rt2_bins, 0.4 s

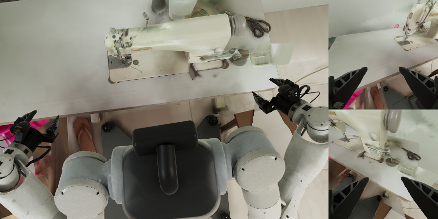R 234 -395 111, 72 34 -60, 47 -88 5, 82. L 247 406 118, 75 -32 -58, -38 -92 1, 82. Camera 13 9 1075, 20 -3 -98, -15 -99 0

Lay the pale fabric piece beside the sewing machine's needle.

0 113 128 118 114 130 145 16 120 130 128 128 128 128 0
